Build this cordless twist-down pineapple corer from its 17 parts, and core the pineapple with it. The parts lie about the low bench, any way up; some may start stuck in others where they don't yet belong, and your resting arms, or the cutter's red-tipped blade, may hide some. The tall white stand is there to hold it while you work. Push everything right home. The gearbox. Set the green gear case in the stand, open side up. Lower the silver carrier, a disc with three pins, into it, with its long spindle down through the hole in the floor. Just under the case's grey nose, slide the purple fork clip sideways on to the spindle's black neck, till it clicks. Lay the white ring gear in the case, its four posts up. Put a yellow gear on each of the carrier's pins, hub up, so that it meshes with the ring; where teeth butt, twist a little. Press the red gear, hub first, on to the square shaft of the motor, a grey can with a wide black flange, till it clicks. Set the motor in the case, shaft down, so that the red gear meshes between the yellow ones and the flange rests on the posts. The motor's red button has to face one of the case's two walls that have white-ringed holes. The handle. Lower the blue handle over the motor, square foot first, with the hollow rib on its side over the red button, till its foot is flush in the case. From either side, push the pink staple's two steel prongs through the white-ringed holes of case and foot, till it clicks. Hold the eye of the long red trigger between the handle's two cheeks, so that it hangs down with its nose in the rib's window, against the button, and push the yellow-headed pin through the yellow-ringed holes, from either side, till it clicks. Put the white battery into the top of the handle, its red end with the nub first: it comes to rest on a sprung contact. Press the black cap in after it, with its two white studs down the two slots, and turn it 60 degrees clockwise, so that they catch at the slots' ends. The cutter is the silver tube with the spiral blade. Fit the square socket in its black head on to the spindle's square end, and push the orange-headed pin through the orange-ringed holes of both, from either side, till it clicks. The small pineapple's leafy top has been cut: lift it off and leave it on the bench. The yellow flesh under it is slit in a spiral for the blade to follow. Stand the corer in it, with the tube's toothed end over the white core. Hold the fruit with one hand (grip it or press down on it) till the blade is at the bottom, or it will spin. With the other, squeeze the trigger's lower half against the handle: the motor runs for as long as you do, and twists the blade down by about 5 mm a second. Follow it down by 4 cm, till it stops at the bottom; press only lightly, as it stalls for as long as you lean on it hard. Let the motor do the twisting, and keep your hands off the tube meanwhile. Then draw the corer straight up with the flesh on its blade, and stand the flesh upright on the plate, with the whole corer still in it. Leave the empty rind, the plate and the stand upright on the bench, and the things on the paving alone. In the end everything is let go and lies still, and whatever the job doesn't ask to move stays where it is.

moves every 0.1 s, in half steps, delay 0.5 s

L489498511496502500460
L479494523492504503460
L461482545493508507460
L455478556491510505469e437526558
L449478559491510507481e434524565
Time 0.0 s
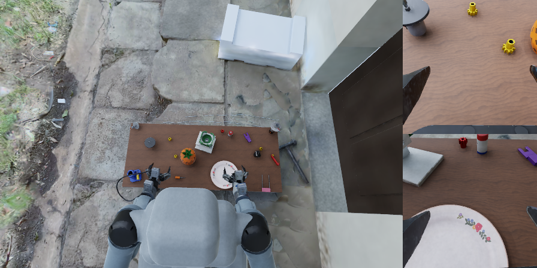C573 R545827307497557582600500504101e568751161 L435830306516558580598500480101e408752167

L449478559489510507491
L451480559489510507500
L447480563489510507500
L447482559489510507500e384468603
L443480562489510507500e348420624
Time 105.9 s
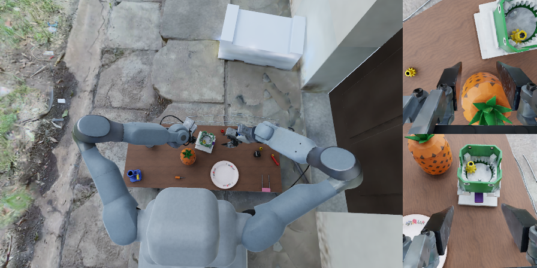C573 R527798336445582518528498596054e613674274 L475805340514596525589499454038e399681307

L443550509500480500500
L441556509498478502500
L464536503498486502500e483532494
L468532506500488500500e481532490
L470532506500488498500
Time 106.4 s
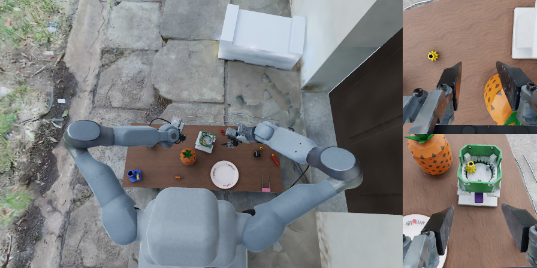C573 R527798336445582518528498596054e613674274 L461811342509596526596499472038e390687303

L465534506498488500500
L470530506498490500500
L474526505500490500500
L480518501500492500500
L484516500
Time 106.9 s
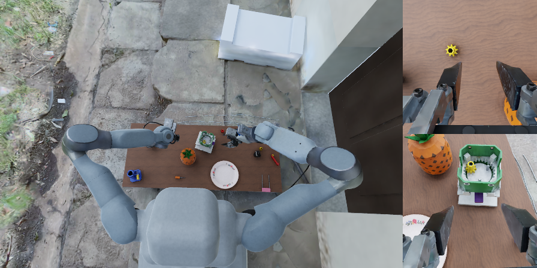C573 R527798336445582518528498596054e613674274 L451821343505596527599499485038e386693301

L486514502500496500500
L486514500500494502500
L486514500
L486516500498496500500
L488514501
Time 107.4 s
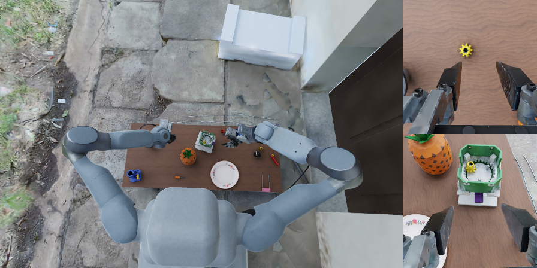C573 R527798336445582518528498596054e613674274 L446825344503596527600499491038e384696300

L492510499
L496506499e496510497
L498504498e496510497
hold
hold
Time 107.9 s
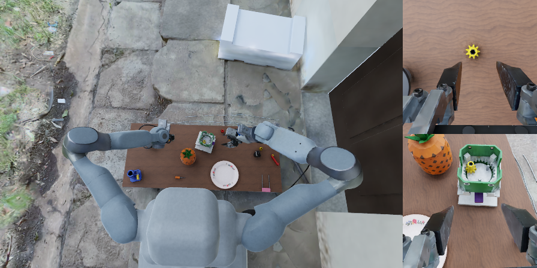C573 R527798336445582518528498596054e613674274 L444828344502596527600499495038e384697300

hold
hold
L498512502
L499522506
L499536508500498500500
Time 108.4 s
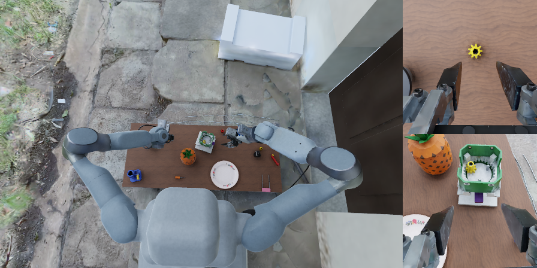C573 R527798336445582518528498596054e613674274 L443829344502596527600499495038e383699300

L499538508
L497534506
L497526506
L499522504
L500520502
L500518502e500518500
L498518502e500518498
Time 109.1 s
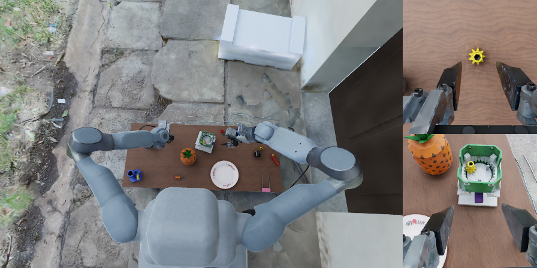C573 R527798336445582518528498596054e613674274 L443836346502596527600499496038e385703302

L500512502
L500510504500500500462
L502510504500500500462
L502508502500500500474
L502504502500500500490
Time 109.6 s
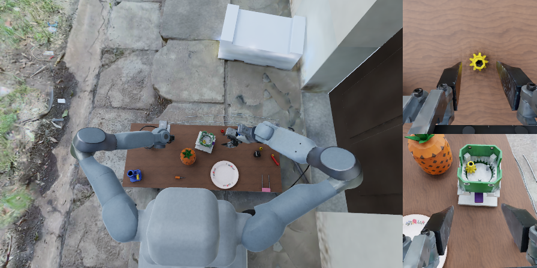C573 R527798336445582518528498596054e613674274 L443840347501596527600500496038e387706302

L502504498500500500490
L502504498500500498490
L502504498
L501504496
L501504496
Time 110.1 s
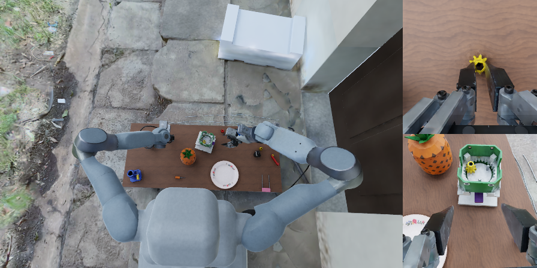C573 R527798336445582518528498596054e613674274 L442842348501596527600500496011e387707303

L501504496
L501504496
L501504496
L501504496
L501504496
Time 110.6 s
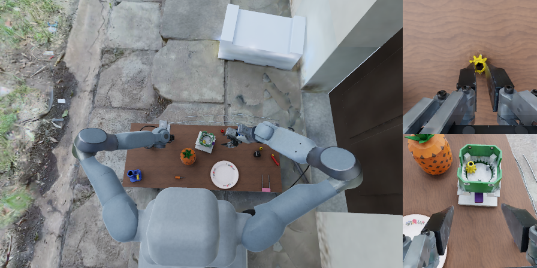C573 R527798336445582518528498596054e613674274 L443842348502596527600499496011e386707302

L501504496
L501504496
L501504496
L501492496
L501480496
L506454499
L511432505
L537424505502506500490
L559424503502510500490
L585426499502512498490e518488512
L595426500502512498490e524498517
L602428497500512498490
L600430495500514500490
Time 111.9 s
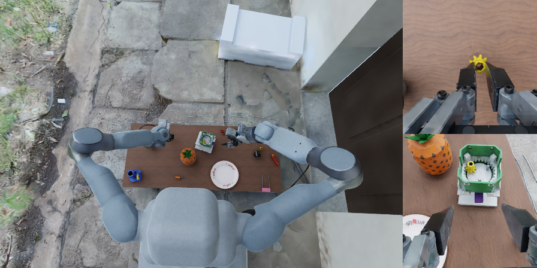C573 R527798336445582518528498596054e613674274 L444831347501596526600500496011e386703302

L597426502502514500490
L595426500502514498490e537504522
L585442501502512498490e533520518
L580460498502510498490
L566472498500508500490
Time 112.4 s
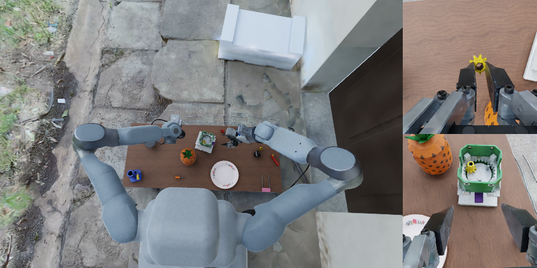C573 R527798336445582518528498596054e613674274 L466814347504597525599500486012e392699306

L559490501500506500490e534530516
L549504506502506500490e530544510
L546516494
L536512497500504500490
L529506502
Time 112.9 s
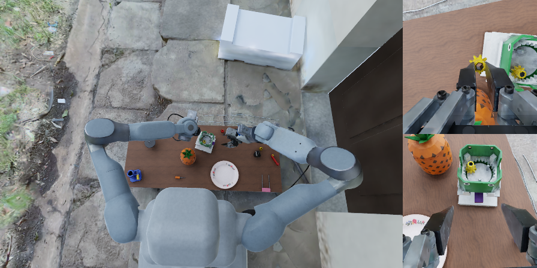C573 R527798336445582518528498596054e613674274 L486802346507597525597500476012e403700312

L518504502500502500490e508524501
L514504500e504526500
L516506498500502498490
L516506500
L516506500
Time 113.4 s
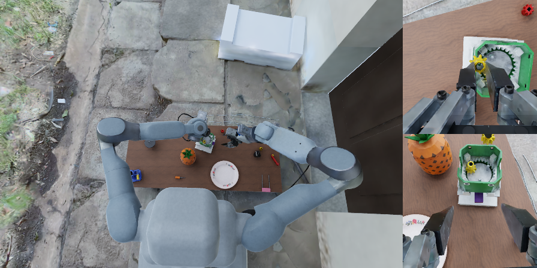C573 R527798336445582518528498596054e613674274 L495804346507596526596500472012e410706314

L516506500500502500490
L514504500
L508502499e502514500
Le498512498
hold
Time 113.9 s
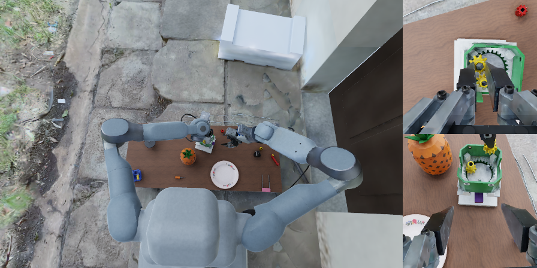C573 R527798336445582518528498596054e613674274 L499806346508596526596500471012e412709315

hold
hold
L500512500
L498524500500498500490
L498522498
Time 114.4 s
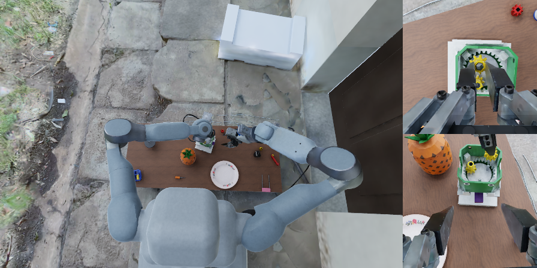C573 R527798336445582518528498596054e613674274 L500807346508596525595500470012e414711315

L500520496
L502518498500498498490
L500522496e500524496
L498514496e500520496
L500508496
L502504500
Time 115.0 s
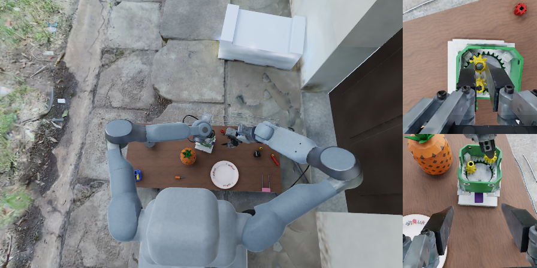C573 R527798336445582518528498596054e613674274 L500809346508596526596500471012e414713315

L500506500
L500506500
L502508500
L500510500
L500512498
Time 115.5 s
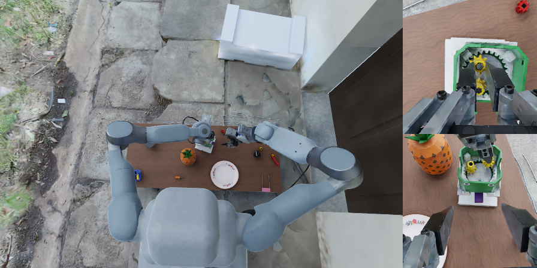C573 R527798336445582518528498596054e613674274 L500813346509596525596499472012e413716314

L500512498
L502508498
L502504498
hold
hold
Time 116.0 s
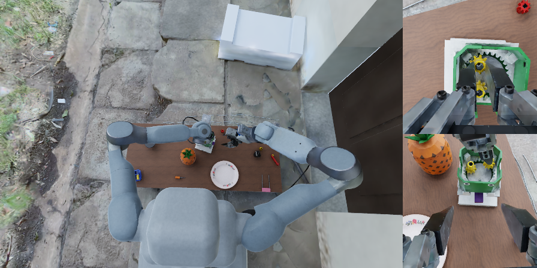C573 R527798336445582518528498596054e613674274 L500814346509596526596499472012e414717314

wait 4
L500506500
L500510500
L498514500
L500512500
L500508500
hold
hold
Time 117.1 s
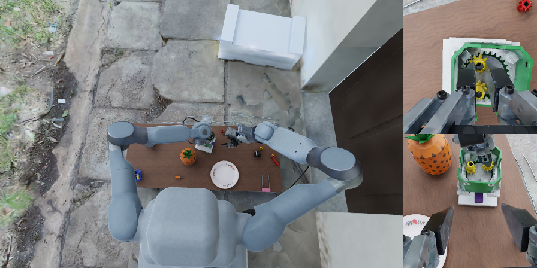C573 R527798336445582518528498596054e613674274 L500816346509596526596499472012e414718314

hold
L500500500500498500514
L498500500500498500511
L498500500500500500508
hold
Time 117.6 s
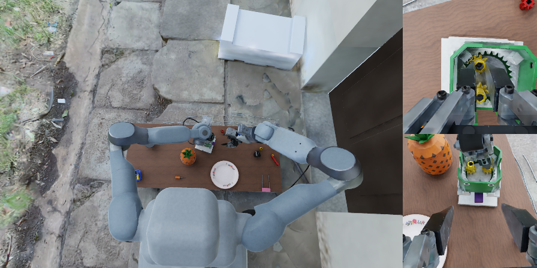C573 R527798336445582518528498596054e613674274 L500818346509596525596499472012e414719314

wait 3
L498492498
L500482496
L499452488
L498424486
L501430492
L503450496
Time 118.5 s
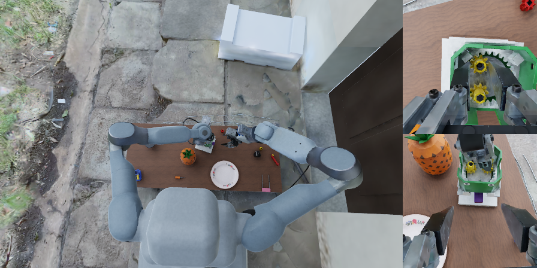C573 R527798336445582518528498596054e613674274 L500818346509596525596499473021e414718314

L501476496
L502486502
L500494502
L500494504
L500494504
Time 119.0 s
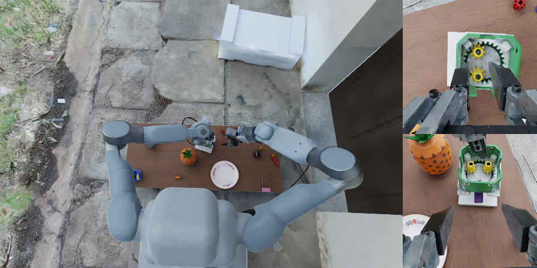C573 R527798336445582518528498596054e613674274 L499806342508596525596499472021e411714314

L500494504
L500494504
L500494504
L500496502
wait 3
R516508500498502496483
R530514500495506493483
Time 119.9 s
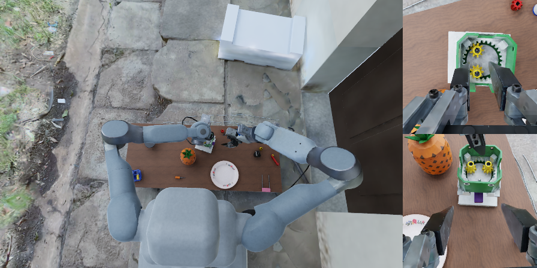C573 R527798336445582518528498596054e613674274 L499805342509596525596499472021e411713314

R553524501494510487488
R565528502494512485500
R565528502494512485500
R567530504494514485500e511512489
R569530503492514485500e513514488
R567530502492514487500
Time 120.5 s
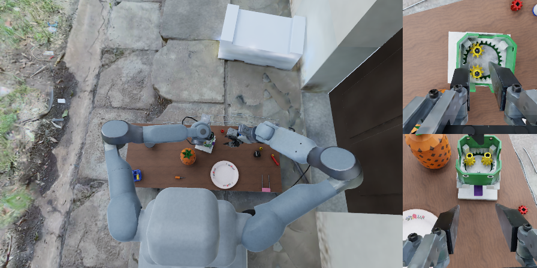C573 R531800336449584517531499595040e613674274 L499805342509596526596499472021e411712314

R567530502494512485500
R570534499492514483500
R568534497492514485500
R568534499492514485500e502512504
R570536499492514483500
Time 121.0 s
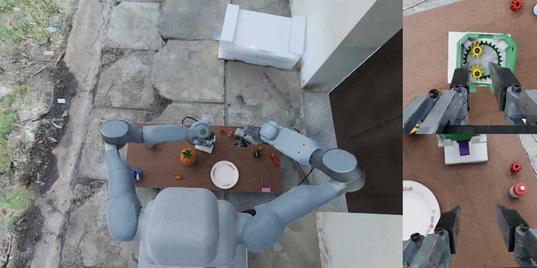C573 R548808336463592516541500591038e614675273 L499805342509596526596499472021e411712314

R566532500494514485500
R566532500494512485500
R570534497492514485500
R570534499492514485500
R564530498492512485500
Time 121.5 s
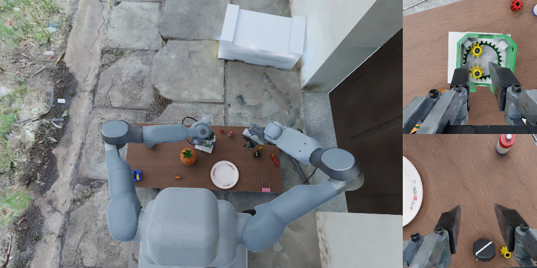C573 R566817335479597513552500586038e614677274 L499805342509596526596499472021e411712314

R554526497492510487500e479498527
R544522498495508491500e477494527
R538518499497506490500
R532514498497506492500
R522510499497504494500
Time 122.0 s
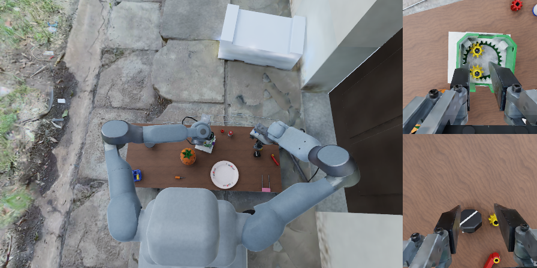C573 R582824335493599509561497579038e612679277 L499805342509596526596499472021e411712314

R520508499e482494518
R516508498498504496500e478490521
R520506499497504494500
R520506501
R520508498500502496500
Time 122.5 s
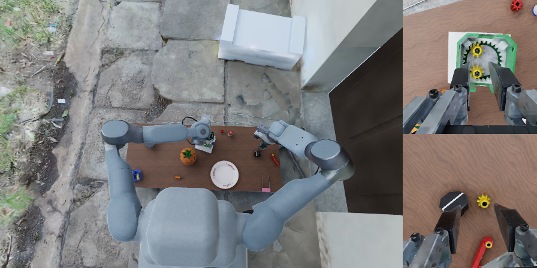C573 R590828335500600506565495576038e608678282 L499805342509596526596499472021e411712314

R514508496e484494516
R508504497e484492516
R506500501
R504498503
hold
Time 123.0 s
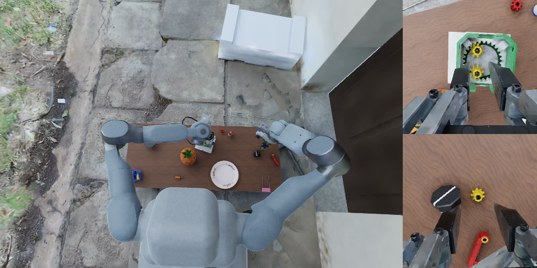C573 R593829335502600505566495575038e606678285 L499805342509596526596499472021e411712314

hold
hold
R502510502
R500522502
R500536500
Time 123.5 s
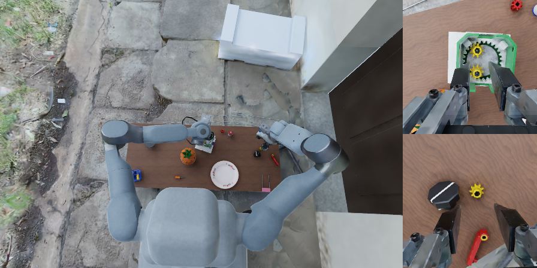C573 R594830335503600504566494575038e604678287 L499805342509596526596499472021e411712314

R500540500
R500536500e487524522
R500526500e486516518
R502520498
R504520498
R502520498
R500518500
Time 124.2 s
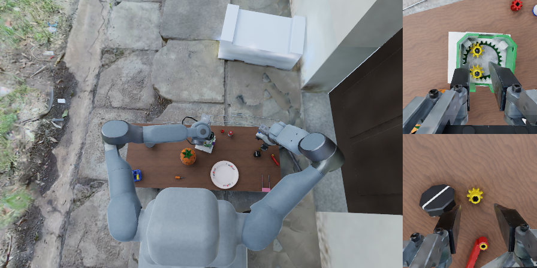C573 R594837335503600505566494574038e603682289 L499805342509596526596499472021e411712314

R498512500
R498512498
R498514500
R498510498
R498504500
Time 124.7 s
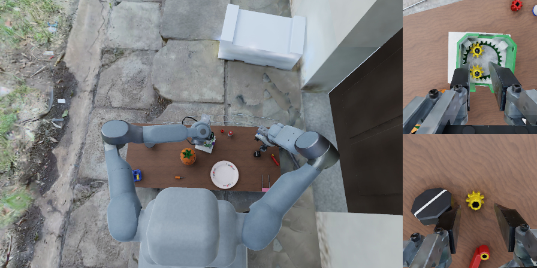C573 R595841335504600505566494575038e601685292 L499805342509596526596499472021e411712314

hold
hold
hold
hold
hold
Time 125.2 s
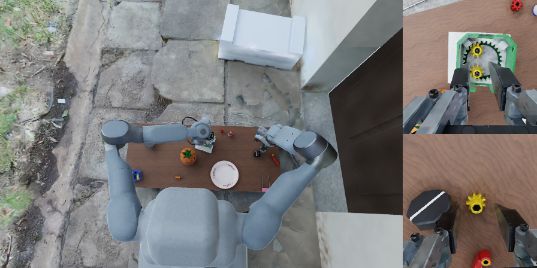C573 R595843335504600505566494575038e601687293 L499805342509596526596499472021e411712314

hold
hold
R500500500500500500462
R500500500500500500462
R500500500500500500473
R500500500500500500488
R500500500500500500488
R500500500500500500488
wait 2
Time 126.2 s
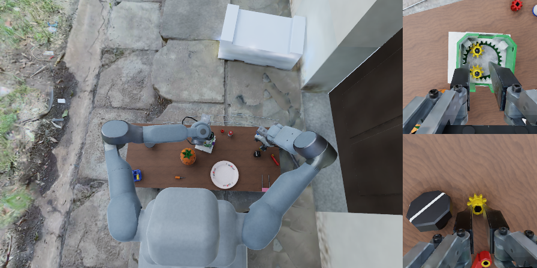C573 R595844335504600505566494575012e601687293 L499805342509596526596499472021e410712314

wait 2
R500490500 L492490497502504500535
R500478500 L483478492504510498535
R496454500 L468454486507522495525
R496438499498498498490 L457436479509530493508
R468434502500492500490 L451424476511534491500
R444438505500488500490 L450422472513534490500
R430450503500486500490 L457434475511530491500
R430458505500486500490 L467446476509526493500
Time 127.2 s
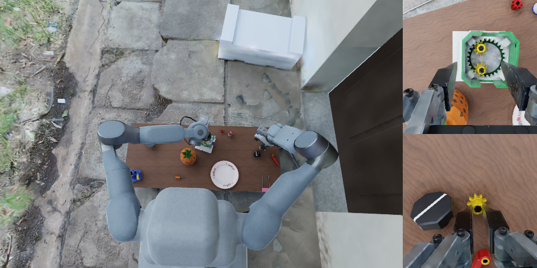C573 R594839336503600505566494575012e600683292 L495801341512595527594498465054e403710311

R434464502500486500490 L467450480507522495500e441452449
R460478503500490500490e468472514 L482468488503514496500e468448470
R460478503500492500490e462472515 L475470491506514497500
R452472502500490498490 L466464484508518497500
R436464504500486500490 L462454483507520495500e453428433
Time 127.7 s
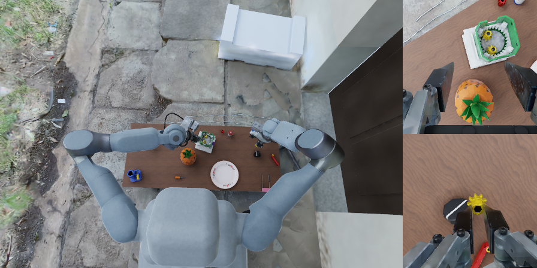C573 R581826336503600504559495580012e597673291 L483784338527591531581496441055e382701298

R458476503500490500490 L478472489504514498500e481424460
R460478503500492500490e463474511 L469472494506512499500
R450472502500490498490e451468512 L466464486506518497500
R436464506502486498490 L460454483507520495500e470432421
R462476503500492500490 L471472492506512497500
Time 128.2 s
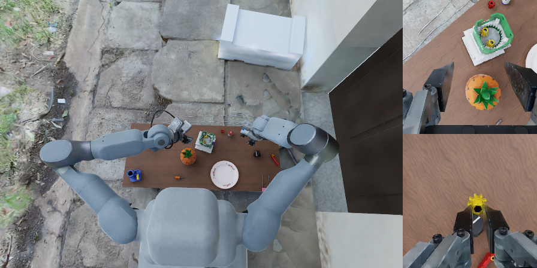C573 R568819338502600505551495586012e589666294 L477774335537588530570495428055e371691286

R460476503500492500490 L471474492504512498500
R450472504500488500490e452470506 L470466486506518497500e478476438
R432464507500486500490e442466507 L460456487507518495500e475478427
R464476503500492498490 L475474491504510498500
R462478503500492500490 L484484498502504500500
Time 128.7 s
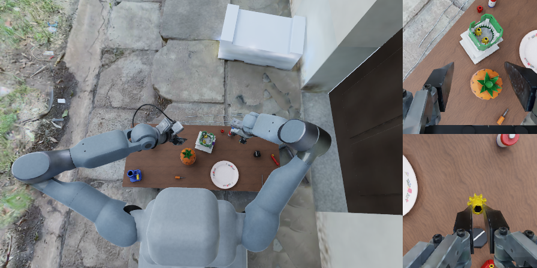C573 R557814338502600505544494590012e581660296 L471766334544585530560497420055e364677273

R448474503500488500490 L487486494502508500500
R432468507502486500490 L483484494502508498500e496482470
R430480507500486498490 L488492500e506466481
R428492505500486500490 L490500503
R432498507500486500490 L496502500
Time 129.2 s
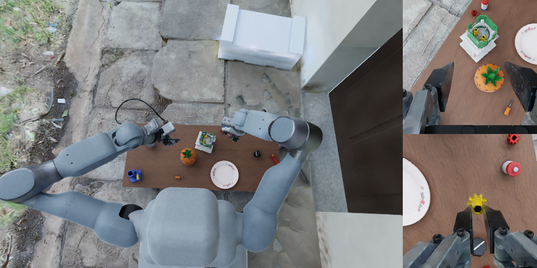C573 R545808339502600505536495593012e572656297 L465758332550582528549500413055e360673260

R442508503500488500490 Le514464498
R448514505500490500490e484524518 Le520452498
R460516503500492498490e492526517 L492504501
R466512504500492500490 L494504501
R472510503500494500490 Le520460498
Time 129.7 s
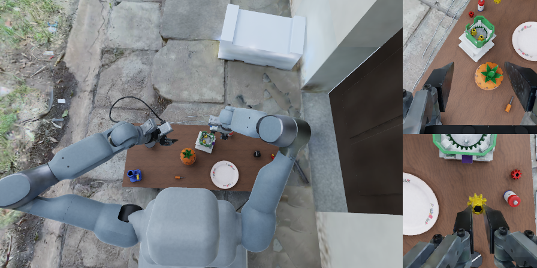C573 R526803341501600505524495597012e562654300 L463756331552581526545500411055e360669256

R480506502 Le528448497
R484506502500496500490 L492504501
R488504501 L494504501
R488506501 Le522464497
R488506501500498500490e505514505 Le530454498
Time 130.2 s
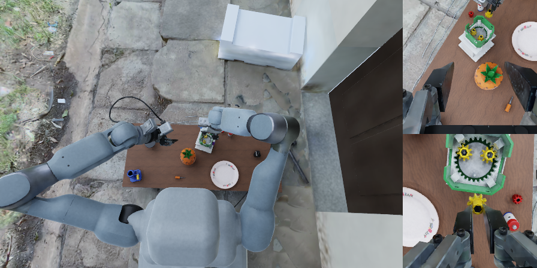C573 R517806341501600505517495598012e558658303 L463756331552581526545500411055e362663256

R488506501500496498490e505514507 L492504501
R488504501 L496502500
R494502501 Le512482499
Le512484499
L494504501
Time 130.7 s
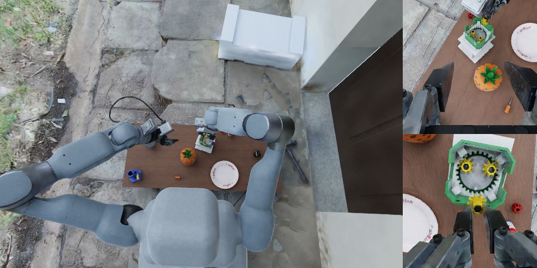C573 R512808342501600505514495599012e555660305 L463756331552581526545500411055e368654255

L496502500
hold
hold
hold
hold
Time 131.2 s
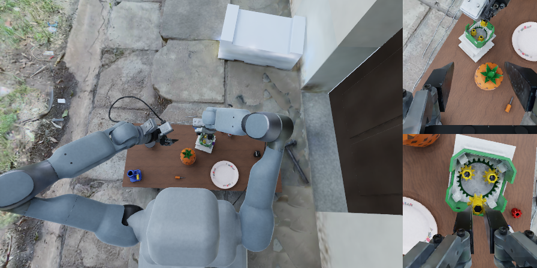C573 R510808342501600505513495599012e556662306 L463756331552581526545500411055e370650255

R502500502500500502490
hold
R502500500500500504490
hold
hold
R502500502500500502490
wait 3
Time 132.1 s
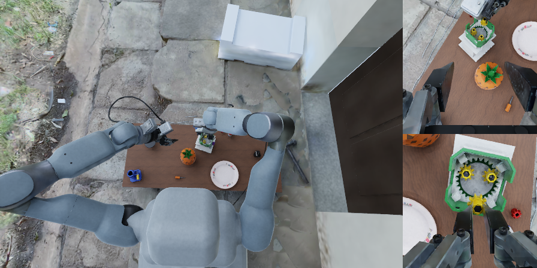C573 R511808342499600505513495599012e556662306 L463756331552581526545500411055e370650255

hold
hold
R500512500
R500524498
R502520498
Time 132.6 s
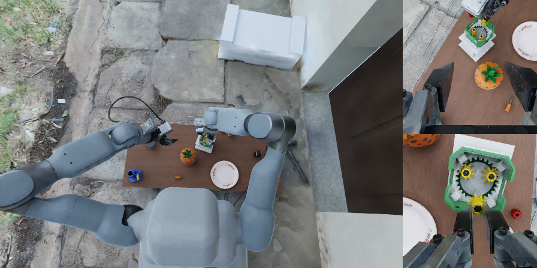C573 R511809342498600506513495599012e557662306 L463756331552581526545500411055e370650255

R500518500
R498518502
R498520500e509520507
R498512500e511516505
R498508500
R498506502
R498506502
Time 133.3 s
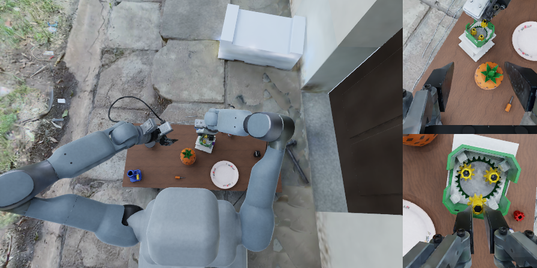C573 R511812342498600505513495599012e557665307 L463756331552581526545500411055e370650255

R498506502
R498508502
R498508502
R498508502
R498508502
